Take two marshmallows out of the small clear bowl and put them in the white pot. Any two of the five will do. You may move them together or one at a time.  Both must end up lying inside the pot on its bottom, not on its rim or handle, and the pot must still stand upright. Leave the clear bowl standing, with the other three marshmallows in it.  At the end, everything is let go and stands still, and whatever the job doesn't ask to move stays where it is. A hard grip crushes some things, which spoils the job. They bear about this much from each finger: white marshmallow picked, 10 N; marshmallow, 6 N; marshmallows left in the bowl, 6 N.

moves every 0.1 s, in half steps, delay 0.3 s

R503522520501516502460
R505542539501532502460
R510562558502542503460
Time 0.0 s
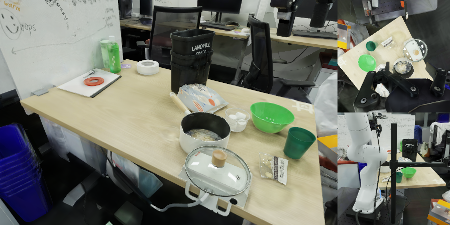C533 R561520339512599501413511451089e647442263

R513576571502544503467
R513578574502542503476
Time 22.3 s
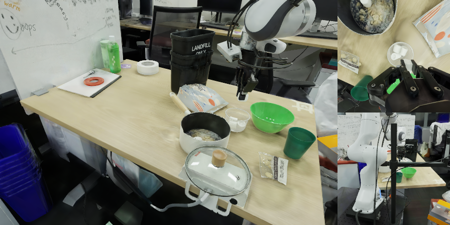C533 R572586406500600500496500600022e617457317

hold
hold
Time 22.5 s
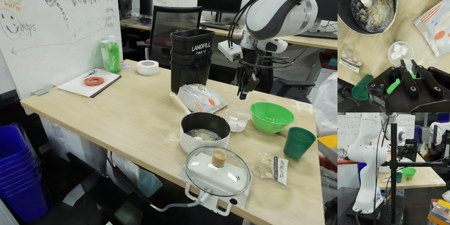C533 R572585406500600500496500600022e617456316

hold
hold
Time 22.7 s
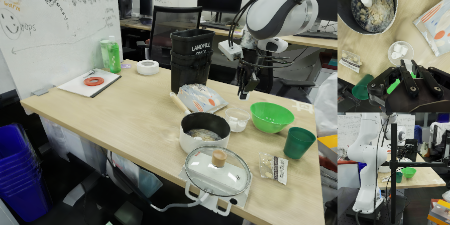C533 R572585406500600500496500600022e617456316

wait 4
R482502486
R464502470
R443502451
R430500438
R437498440
R439496439
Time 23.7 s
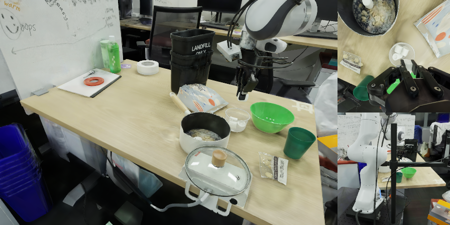C533 R569586403500600500496500600022e616456316

R440494440
R443494443
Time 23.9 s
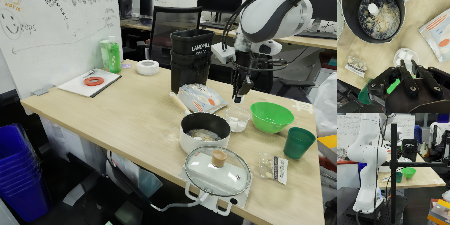C533 R563586398501600499495501600022e615456314

R439496442
R436498438
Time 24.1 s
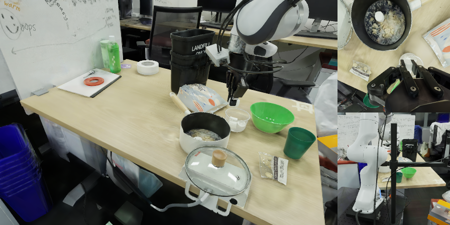C533 R558586394501600499495501600022e614456313

R439500442
R446526451
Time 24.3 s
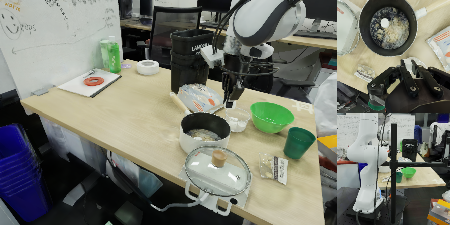C533 R554586389501600499495501600022e612455311

R453550460
R465560472
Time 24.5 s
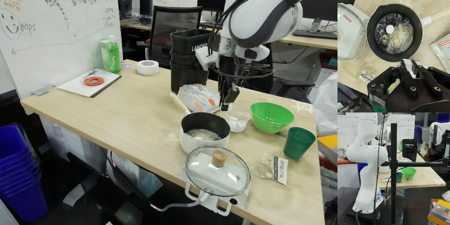C533 R549586384501600498495502600022e611455310

R477580487
R484588500
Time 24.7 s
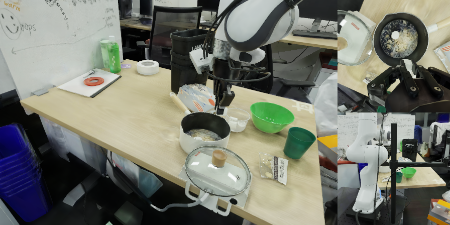C533 R545588380501600499495501600022e610455309

R489586509
R490566510
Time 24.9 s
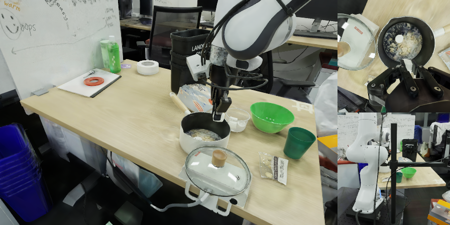C533 R544592378501600499495501600022e608457310

R489556511
R486546511
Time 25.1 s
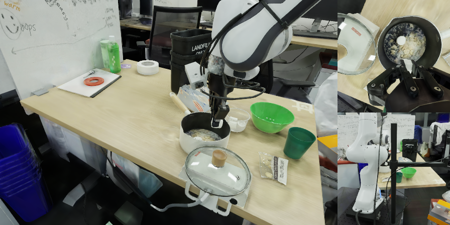C533 R544598377502600499495501600022e606459311

R484540512
R484536512
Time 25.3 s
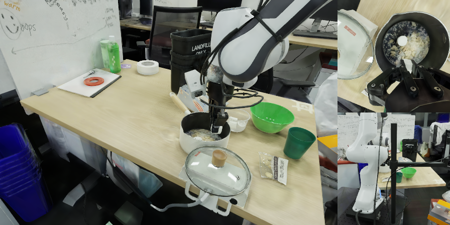C533 R544603377502600499495501600022e604461313

R483534511
R483526511
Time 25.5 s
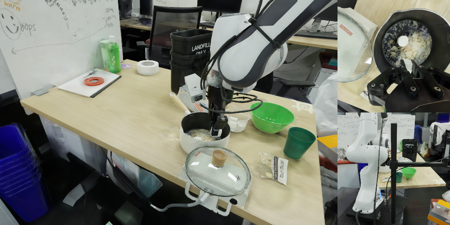C533 R544605377502600499495501600022e603462314

R481524512
R481524512
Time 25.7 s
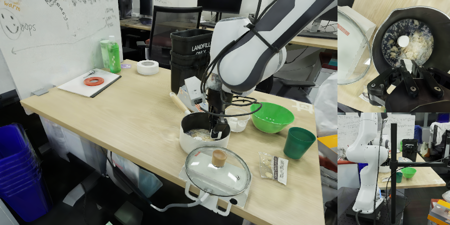C533 R544607377502600499495501600022e602463314

R481526512
R483524511
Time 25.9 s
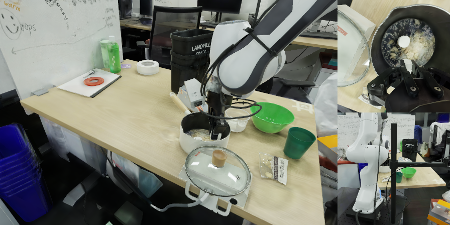C533 R544608377502600499495501600022e602464315

R483522511501502504521
R483518511501502504521
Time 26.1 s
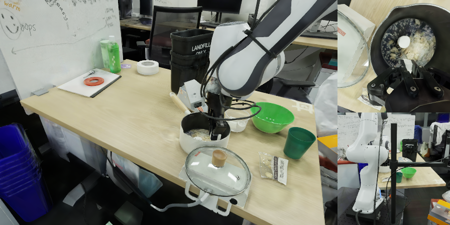C533 R544609377502600499495501600022e601464315

R481514512501502504518
R481512512501502504509
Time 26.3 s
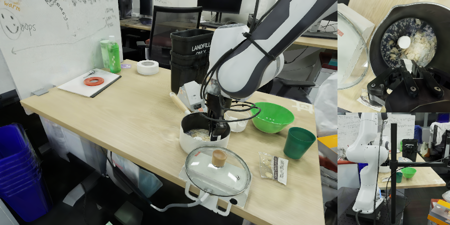C533 R544611377502600499495501600024e601465316

R483510511
R485510510
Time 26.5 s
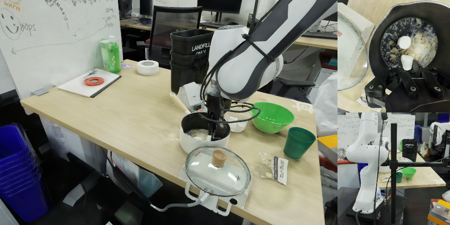C533 R544611377502600499495501600042e601465316

R485510510
R486508508
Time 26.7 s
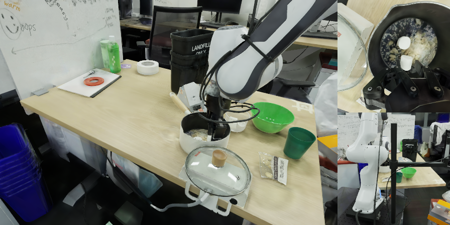C533 R544611377502600499495501600043e600465316

R489508506
R495504504
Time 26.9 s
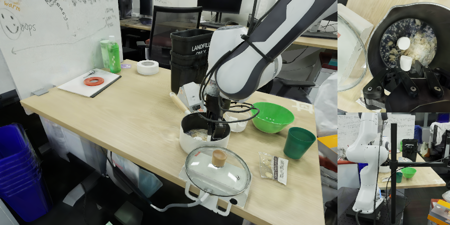C533 R544611378502600499495501600043e600466316

hold
hold
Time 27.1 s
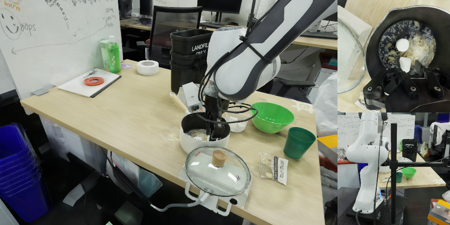C533 R543612378501600500495500600043e600466317

hold
hold
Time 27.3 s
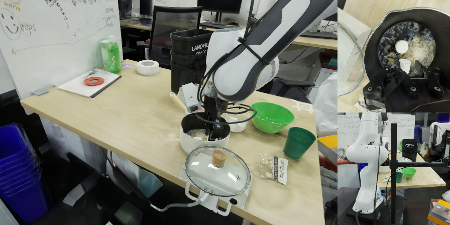C533 R542613379501600500496500600043e599467317

hold
hold
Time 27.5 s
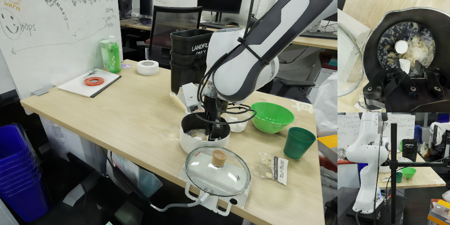C533 R542613379501600500496500600043e600467317

hold
hold
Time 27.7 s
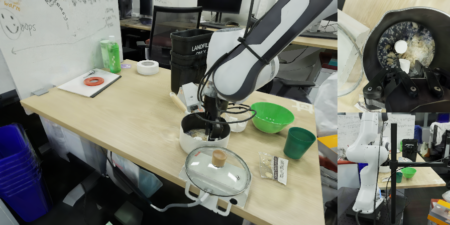C533 R542612379500600500496500600043e600467317

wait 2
R502472499
R502446499
R503406498
R507376492
R513350487
R517336486
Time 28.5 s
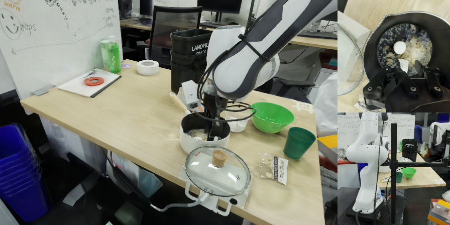C533 R541608380499600501496499600043e601465316

R522378485
R524428486
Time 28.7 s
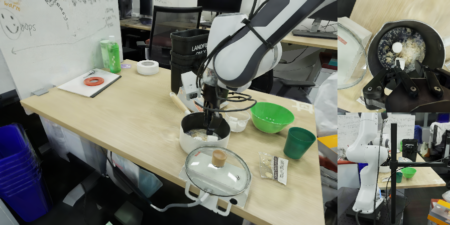C533 R539599380498600501496499600043e604461313

R526474485498500494500
R526502487498500494500
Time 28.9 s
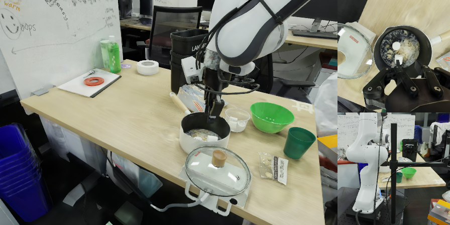C533 R539587380497600500496499600043e608456309

R524510489498500494500
R519506492498500494500
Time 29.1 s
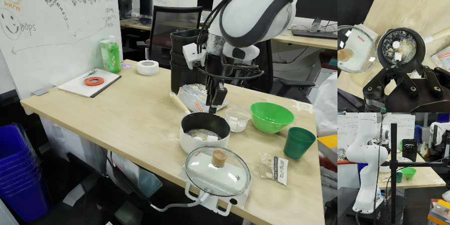C533 R539582380497600501496499600043e610454307

R515502496
R509498498
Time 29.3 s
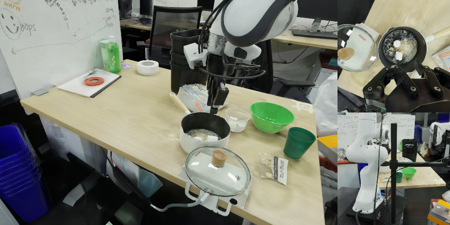C533 R540583379498600500496500600043e611454307

R503496498
R500494497
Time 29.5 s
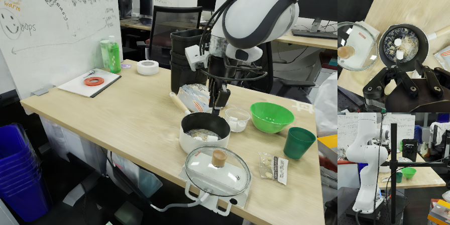C533 R542584379499600499497501600043e611454307

R500494500
R500496503
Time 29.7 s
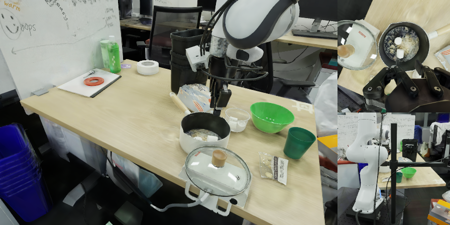C533 R542584379499600499497501600043e611454307

R501498504
R500500503
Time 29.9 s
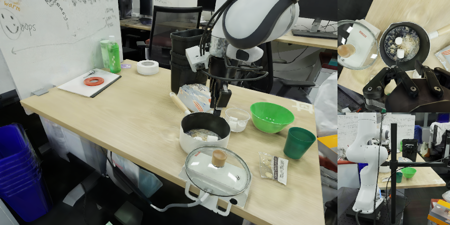C533 R542584378500600499496501600043e611454307

hold
hold
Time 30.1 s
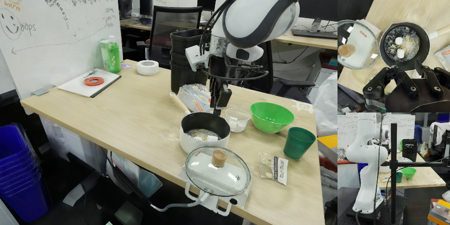C533 R542584378500600499496501600043e611454306

hold
hold
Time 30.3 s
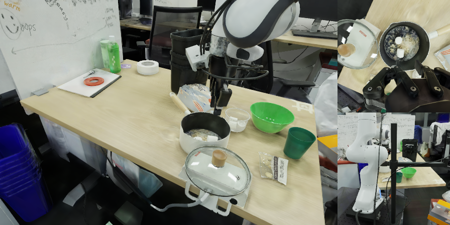C533 R542584378500600499496501600043e611454306

hold
hold
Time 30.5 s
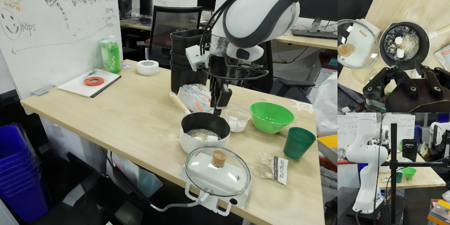C533 R542584378500600499496501600043e611454306

hold
hold
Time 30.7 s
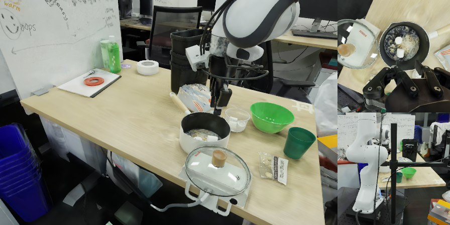C533 R542584378500600499496501600043e611454306

hold
hold
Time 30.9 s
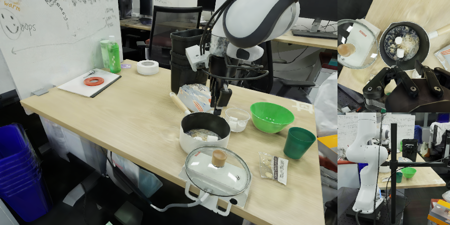C533 R542584378500600499496501600043e611454306

hold
hold
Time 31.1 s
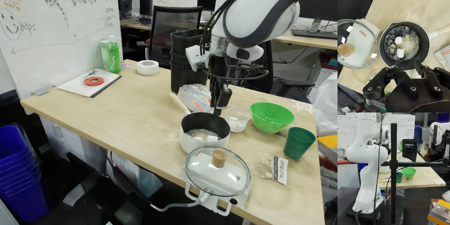C533 R542584378500600499496501600043e611454306

hold
hold
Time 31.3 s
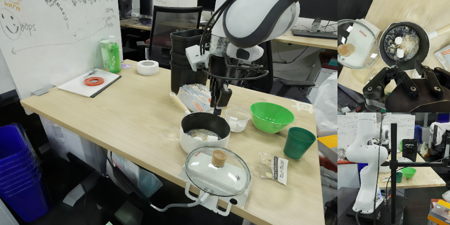C533 R542583379500600499496501600043e611454306

done
